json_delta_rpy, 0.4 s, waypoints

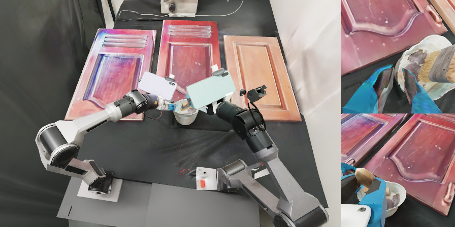R 274 -125 237, 73 33 -59, 42 -91 0, 25. L 322 -51 101, 46 -45 -77, -51 -84 19, 8. Camera -160 -35 883, 48 0 -88, -1 -100 -1

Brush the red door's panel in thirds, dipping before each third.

{"right": {"position": {"x": 4.4, "y": 2.5, "z": -44.6}, "rotation": {"roll": 0.0, "pitch": 0.1, "yaw": 0.0}, "grip": 0.00}, "left": {"position": {"x": -0.1, "y": -0.1, "z": 0.1}, "grip": 0.05}}
